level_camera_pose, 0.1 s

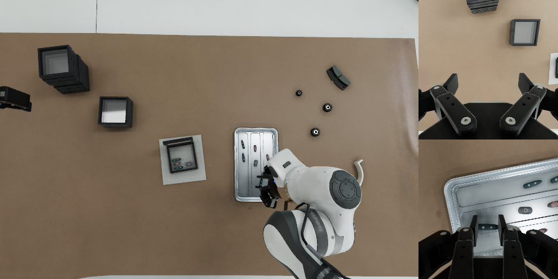R 180 828 -5, -26 97 3, 19 2 98, 28. L -414 571 155, 1 100 3, 100 -1 0, 88. Camera 886, 3 99 15, 100 -3 0
R545707249474597503519502598028 L396643289501600503600499500088

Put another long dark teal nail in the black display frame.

R534705253481598508541501591000
